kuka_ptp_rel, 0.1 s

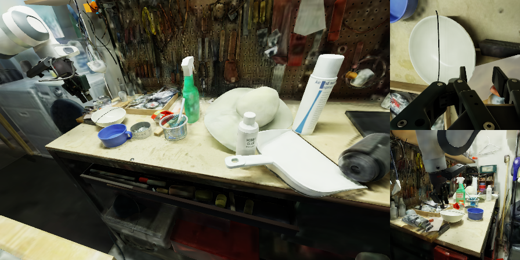R joints -3 13 20 -114 -25 118 30, 563 96 126, 0 -29 -96, 2 96 -29, 38. Camera 66 -569 365, 79 27 -55, 28 -96 -8

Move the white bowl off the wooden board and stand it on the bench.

PTP_REL {A1 -0.34, A2 0.12, A3 -0.10, A4 -0.63, A5 0.15, A6 1.22, A7 -0.36}
GRIP(37.6)
